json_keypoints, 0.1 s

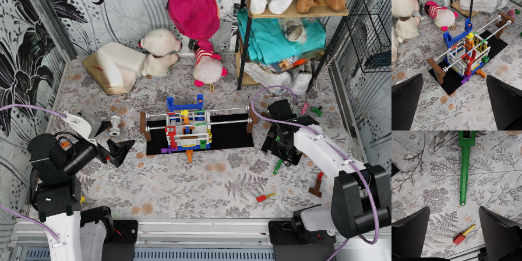R 235 -255 71, 27 -16 -95, -48 -88 1, 69. L 211 222 295, 78 -61 -14, -61 -79 -1, 89. Camera -157 -10 963, 49 3 -87, 1 -100 -3
{"right": {"points": [203.5, -235.8, 185.3, 256.6, -215.4, 70.6, 214.0, -294.0, 71.7]}, "left": {"points": [116.8, 294.9, 311.7, 177.1, 178.9, 294.2, 244.2, 265.2, 295.2]}}

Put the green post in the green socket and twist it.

{"right": {"points": [202.3, -261.6, 175.7, 253.6, -233.9, 61.6, 207.3, -310.7, 57.5]}, "left": {"points": [116.7, 294.8, 311.8, 176.9, 178.6, 294.1, 244.4, 265.6, 295.2]}}
